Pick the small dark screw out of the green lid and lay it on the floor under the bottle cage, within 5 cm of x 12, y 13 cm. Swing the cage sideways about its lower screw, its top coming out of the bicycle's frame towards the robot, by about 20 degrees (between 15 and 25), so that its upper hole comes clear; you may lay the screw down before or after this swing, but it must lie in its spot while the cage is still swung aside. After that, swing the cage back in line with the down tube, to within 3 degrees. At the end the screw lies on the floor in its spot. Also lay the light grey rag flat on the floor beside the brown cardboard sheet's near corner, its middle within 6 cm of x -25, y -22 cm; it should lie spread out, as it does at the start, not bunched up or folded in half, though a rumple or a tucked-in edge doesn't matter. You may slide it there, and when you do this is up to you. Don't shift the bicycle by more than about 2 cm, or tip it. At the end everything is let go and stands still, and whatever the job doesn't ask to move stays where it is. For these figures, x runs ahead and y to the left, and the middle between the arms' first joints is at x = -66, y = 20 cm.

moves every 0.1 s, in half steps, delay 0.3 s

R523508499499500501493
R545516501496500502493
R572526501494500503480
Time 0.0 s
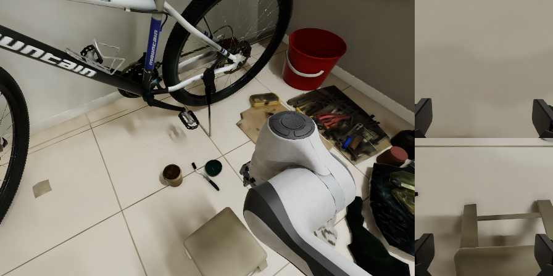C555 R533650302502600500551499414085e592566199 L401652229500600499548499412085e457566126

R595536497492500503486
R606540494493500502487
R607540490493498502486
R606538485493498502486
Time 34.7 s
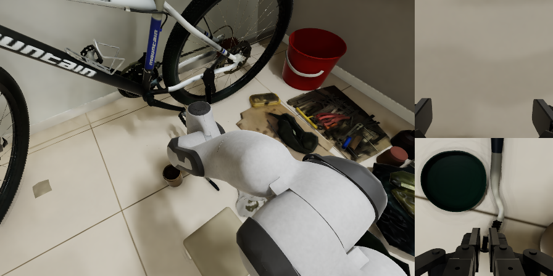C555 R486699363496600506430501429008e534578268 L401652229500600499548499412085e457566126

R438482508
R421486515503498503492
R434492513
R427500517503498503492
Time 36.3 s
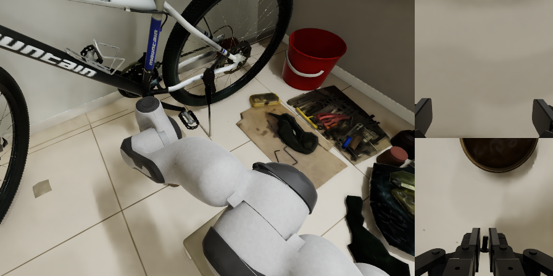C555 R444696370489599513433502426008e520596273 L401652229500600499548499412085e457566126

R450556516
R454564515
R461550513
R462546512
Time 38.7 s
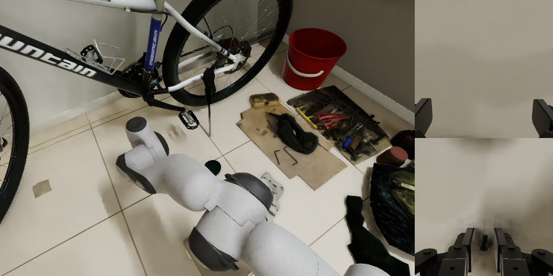C555 R431722374489598513434503425026e512622281 L401652229500600499548499412085e457566126

R493498502
R497496500
hold
hold
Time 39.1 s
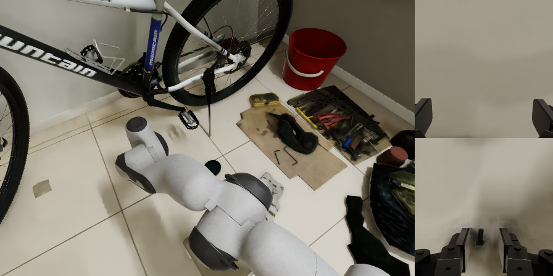C555 R429722374487598513433501425026e512623281 L401652229500600499548499412085e457566126

hold
hold
hold
hold
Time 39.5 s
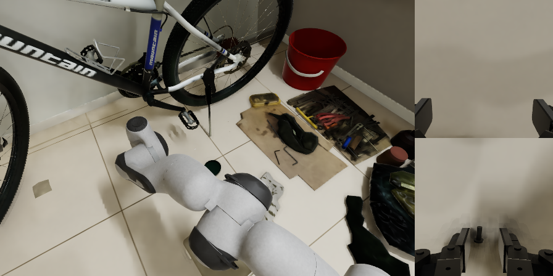C555 R429722374486598513434501425026e512623281 L401652229500600499548499412085e457566126

hold
hold
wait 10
R504500498
R504502498
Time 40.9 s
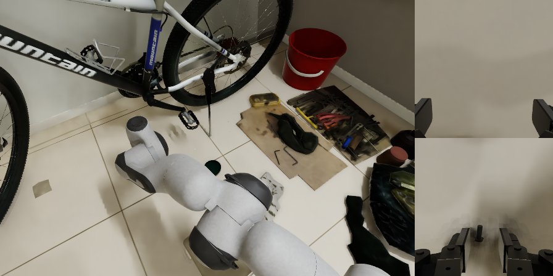C555 R428722374486598513434501425026e512622281 L401652229500600499548499412085e457566126

R504502498
R504502498
hold
R503476497
R504450496
R505406491504502501500
R509372484507502504500
R514352475512504508500
R518344468516504509500
R524348462519506512500
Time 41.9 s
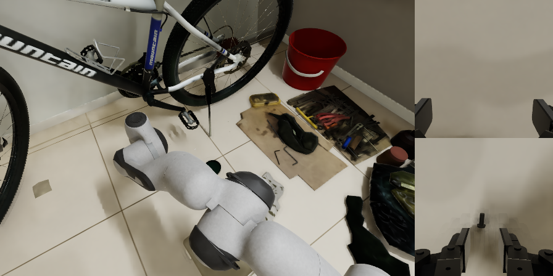C555 R428712375485598514434501425026e513616279 L401652229500600499548499412085e457566126

R528354458522506515500
R529360459523508516505
R529362462525510514505
R527362468526510516505
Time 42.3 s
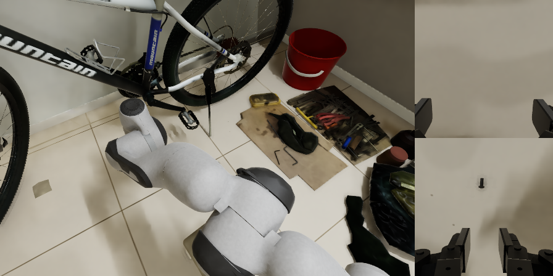C555 R428687373477595523432502426026e517598272 L401652229500600499548499412085e457566126

R523360472526510516500
R517358478528510517500
R515356481529510519500
R509354484529510519500
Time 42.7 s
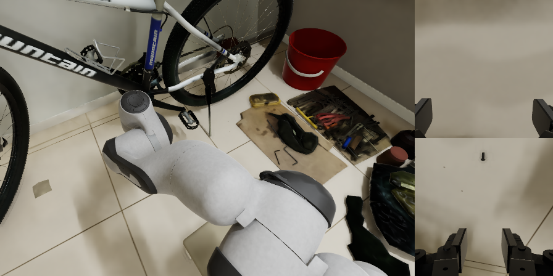C555 R431665370469589535430503429031e524583262 L401652229500600499548499412085e457566126

R506354487531510520500
R502354489529510521500
R500354492529510521500
R497354494529510521500
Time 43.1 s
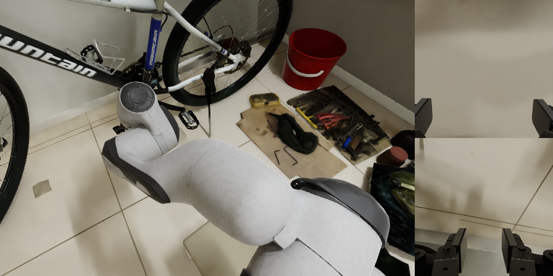C555 R433641369463579548426506433031e532574255 L401652229500600499548499412085e457566126

R494352495531510523500
R491352495529508524500
R491352495529508524500
R490350493529506524500
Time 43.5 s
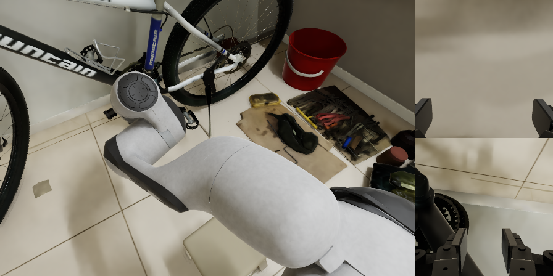C555 R433618370458567561422507438031e538568250 L401652229500600499548499412085e457566126

R488346495531506523500
R486362495528506520500e493496469
R483378495525506517500e480502468
R477418493519504512500
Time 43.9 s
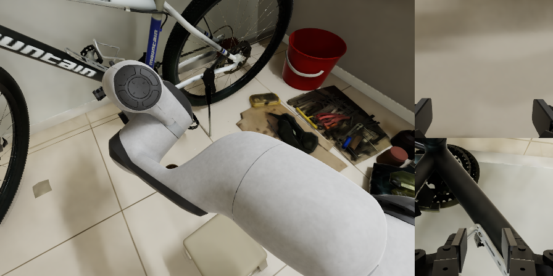C555 R434597370453553571419506442031e543565246 L401652229500600499548499412085e457566126

R470450491513502509500
R467472494509500505500
R470480497507502504500
R472482498507502504500
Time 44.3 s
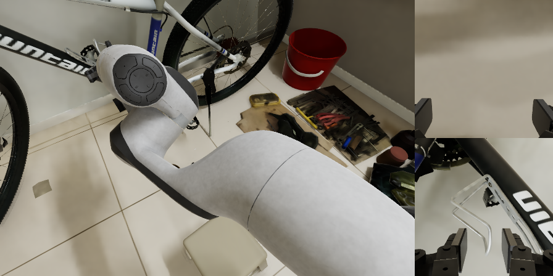C555 R436584370452545575418506444031e544564243 L401652229500600499548499412085e457566126

R472482498507502504500
R473484500507502504500
R480490501506502503500
R487494502
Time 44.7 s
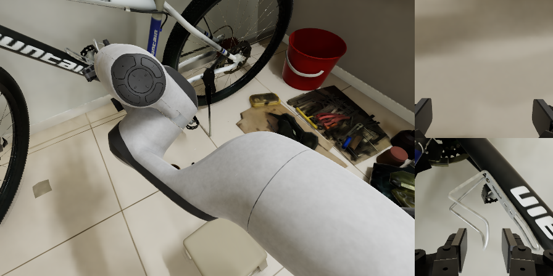C555 R435583370451543576418506444031e543564243 L401652229500600499548499412085e457566126

R497496506
R503496506
R507498504
R507498501
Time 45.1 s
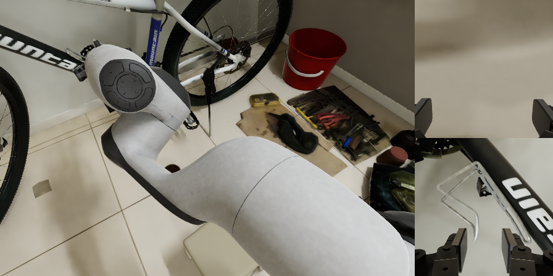C555 R431582369451541577417506444031e541566242 L401652229500600499548499412085e457566126

R506500500
hold
R501502496
R501502496
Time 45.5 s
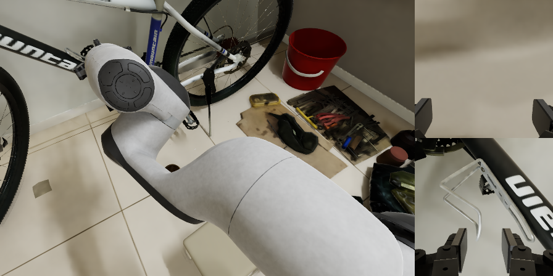C555 R432581370452541578417507445031e540566242 L401652229500600499548499412085e457566126

R501502496
R501502496
R501502496
R501502496
R501502496
R501502496
R501502496
R503502497
R503502497
R504502498
R503502497
R501504499
hold
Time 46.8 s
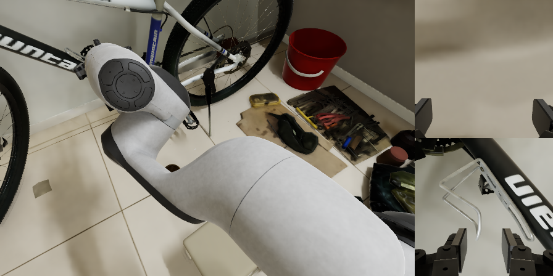C555 R432581370451541577417506445031e540566243 L401652229500600499548499412085e457566126

hold
hold
hold
hold
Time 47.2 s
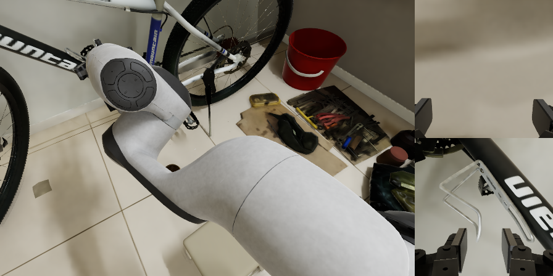C555 R432582370451541577417505445031e541565243 L401652229500600499548499412085e457566126

R495498512
R490498523501502499500
R482498543501504499500
R472494561503506500500
R465498571504508498500e415552525
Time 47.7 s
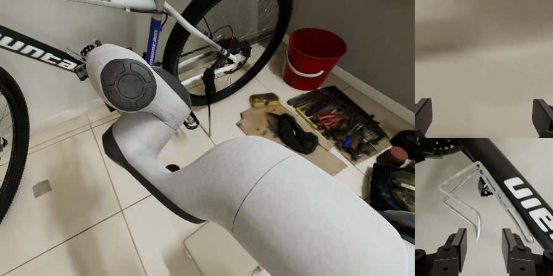C555 R432583370451542577417505444031e540566243 L401652229500600499548499412085e457566126

R458510573506510497500e406560525
R455518564505508494500
R450520555505506494500
R455518546505504494500
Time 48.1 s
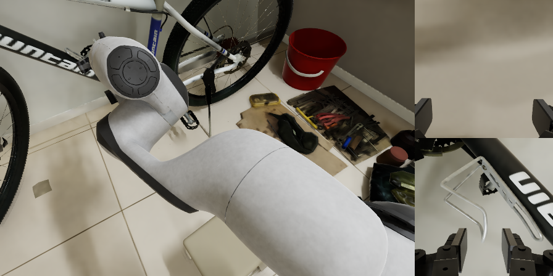C555 R432581376451542576417502445031e537568246 L401652229500600499548499412085e457566126

R465512541504504496500e440548521
R472508534504504496500e448540512
R473506530504504496500
R472508528504504496500
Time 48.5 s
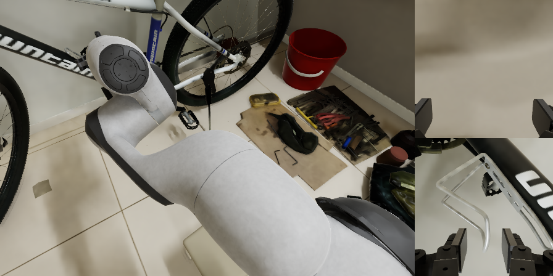C555 R428584382452542577416503446031e531572249 L401652229500600499548499412085e457566126

R473508530504504496500
R474510528504502496495
R473510527504502496495
R474510522504502496493
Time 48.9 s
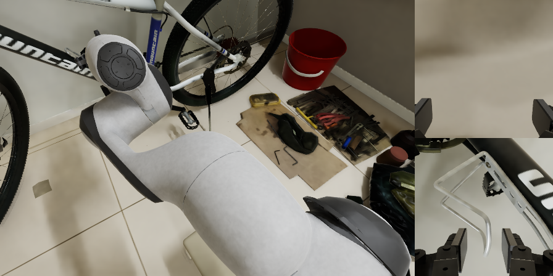C555 R427585384453542577416503447031e528574250 L401652229500600499548499412085e457566126

R475508521
R477508517
R478506515
R477506514
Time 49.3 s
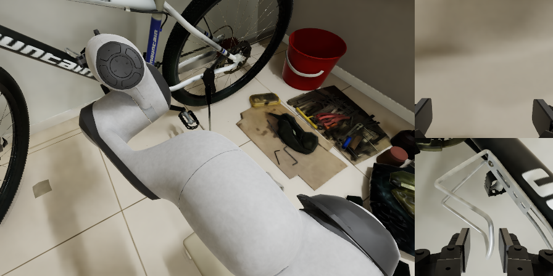C555 R426585385453541578415504447024e527576251 L401652229500600499548499412085e457566126

R479506514
R478506512
R481502509
R486500506
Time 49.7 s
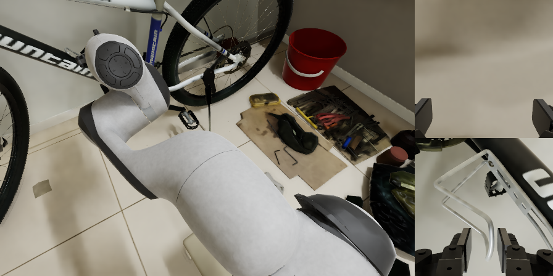C555 R426586386453542578415504447024e526577252 L401652229500600499548499412085e457566126

R494496503
R503494500501500501476
R507492498499500501476
R508494497499500501478
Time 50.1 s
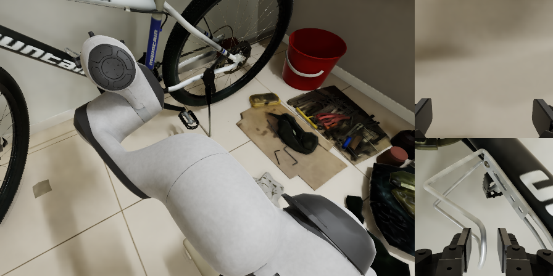C555 R422587387454541579415506447024e523579253 L401652229500600499548499412085e457566126

R503498494499500501492
R501498493
R501498493
R501498493
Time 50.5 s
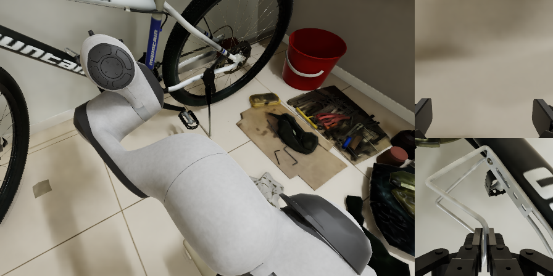C555 R423587388455541579415507448004e523580253 L401652229500600499548499412085e457566126

R501498493
R501498493
R501498493
R501498493
R501498493
R501498493
R501498493
R501498493
R501498493
R501498493
R501498493
R501498493
R505500488
R511504483
R516508477
R520512472
R523516469
R523516469
R520514472
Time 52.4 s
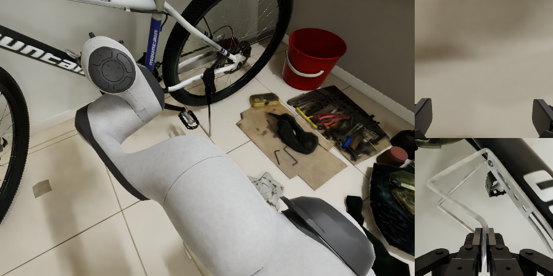C555 R424587387455540580415507448004e523579251 L401652229500600499548499412085e457566126

R520514475
R520514475
R520516475
R517514478
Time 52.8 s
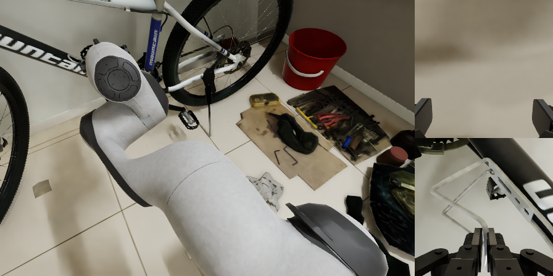C555 R426589385455540580415507448005e524577249 L401652229500600499548499412085e457566126

R517514478
R519514479494498500495
R515512481494498500495
R513510482493498502495e515486487
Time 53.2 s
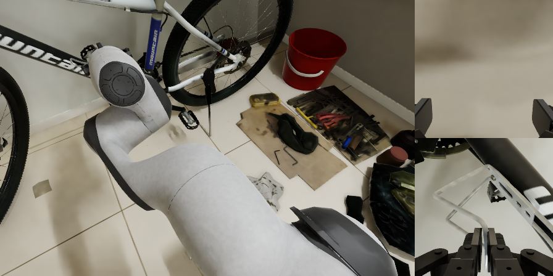C555 R427590383455539580415508448005e525576247 L401652229500600499548499412085e457566126

R512508484493498502495e512488487
R511508485
R508506485
R506504487
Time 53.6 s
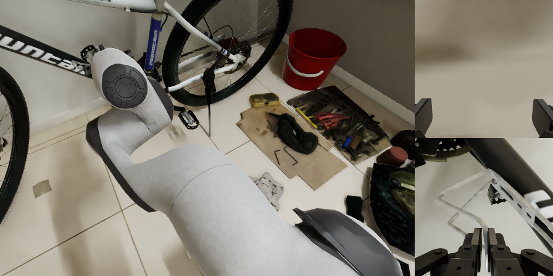C555 R428591383455540580415508448006e525576247 L401652229500600499548499412085e457566126

R506502487
R505502488
R500498492
R497492494
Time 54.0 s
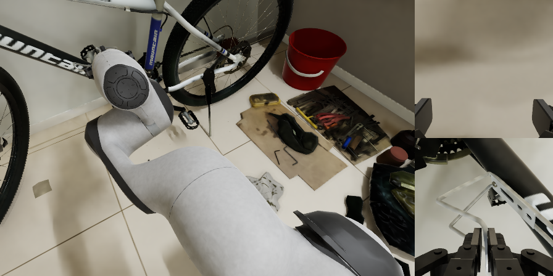C555 R429591383455540580415508448006e525575246 L401652229500600499548499412085e457566126

R490488499
R485482505
R479476511
R474472517
R471470520
R470470521
R470470524504500504494
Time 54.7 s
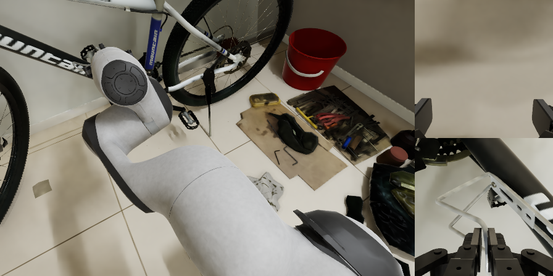C555 R428591383455543578415506448006e525576247 L401652229500600499548499412085e457566126

R471472523507500504494
R470472524507500504494
R471472525507500504494
R473474524507500504495
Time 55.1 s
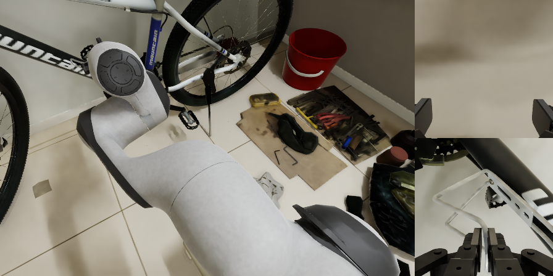C555 R427590384455544577415505447006e525576248 L401652229500600499548499412085e457566126

R474476522507500504495
R475478521509500502495
R477478519509500502495
R478480518507500501495
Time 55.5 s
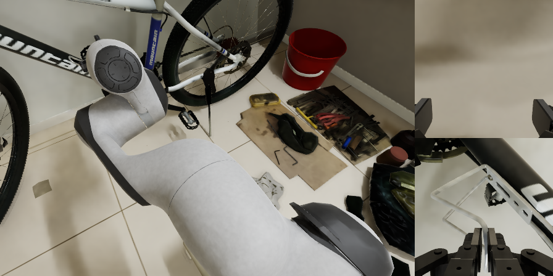C555 R426589384454544577415505447005e525577249 L401652229500600499548499412085e457566126

R478480518506500503495
R481482518506500503495
R485484513
R489488509
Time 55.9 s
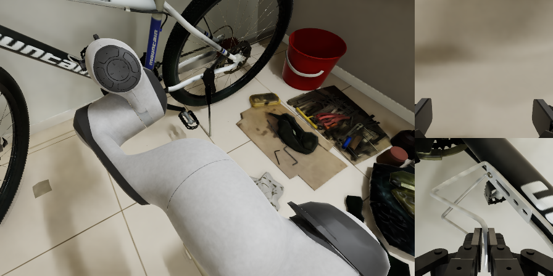C555 R425588385454543578415505447005e524578250 L401652229500600499548499412085e457566126

R494492503
R497496497
R498498496
R500498494
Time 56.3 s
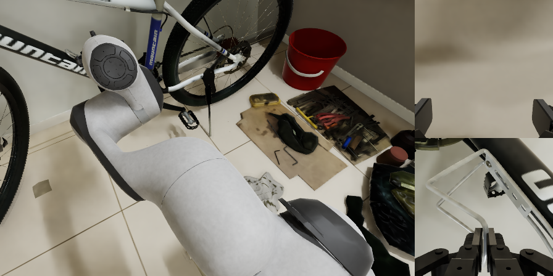C555 R423587387454541579415505448004e522580252 L401652229500600499548499412085e457566126

R500498494
R500498494
R500498494
R500498494
R500498494
R500498494
R500498494
R500498494500500500528
R500498494500500500528
R500498494500500500528
